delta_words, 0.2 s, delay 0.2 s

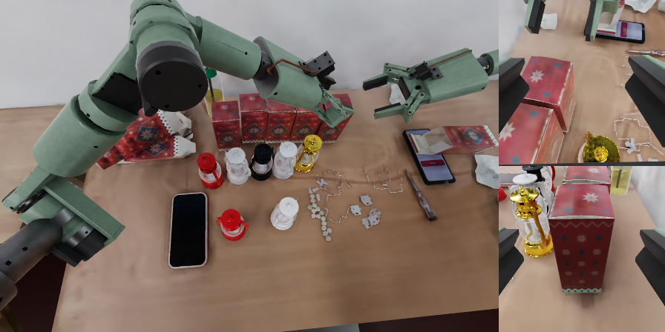R 276 409 365, -92 38 -8, -8 1 100, 71. L 170 339 307, 79 57 23, 29 -1 -96, 63. Camera 551, 0 90 43, 100 0 0

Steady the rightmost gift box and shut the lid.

R right 14 up 15 away 2 tipaway 0 open 4 L left 6 up 11 near 2 tipaway 0 close 1
